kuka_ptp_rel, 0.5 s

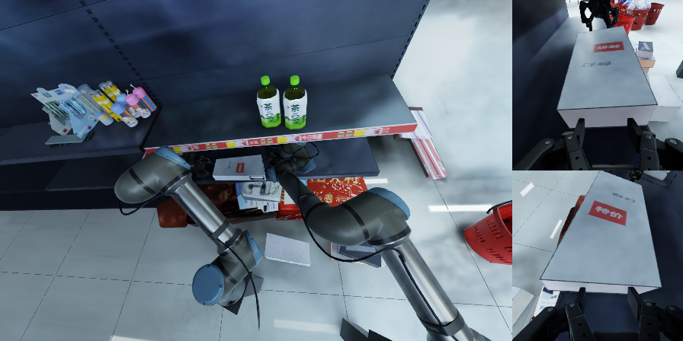R joints -43 -160 -46 -41 124 -71, 623 384 585, -19 64 -75, 85 49 20, 61. L joints -25 -142 -75 -95 54 150, 507 698 578, 29 -77 -57, -94 -34 -3, 60. Camera 121 39 1493, 42 35 -84, 38 -90 -19

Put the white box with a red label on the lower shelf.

R: PTP_REL {A1 0.52, A2 -0.11, A3 0.18, A4 0.24, A5 -0.20, A6 0.58}
R: GRIP(60.2)
L: PTP_REL {A1 -0.34, A2 0.37, A3 -0.98, A4 0.81, A5 -0.23, A6 -0.31}
L: GRIP(59.6)
